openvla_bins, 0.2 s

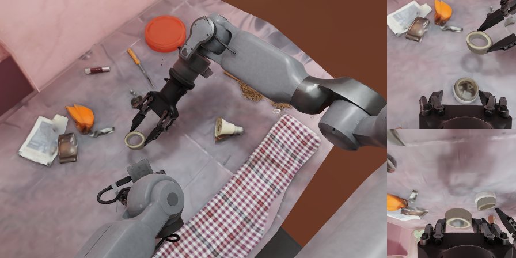R -136 20 984, -60 76 25, 69 65 -33, 49. L -130 133 962, -26 0 97, 87 -43 23, 71. Camera 968, 0 -45 -89

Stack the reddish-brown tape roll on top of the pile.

130 137 124 127 127 123 17 126 130 123 134 118 121 206
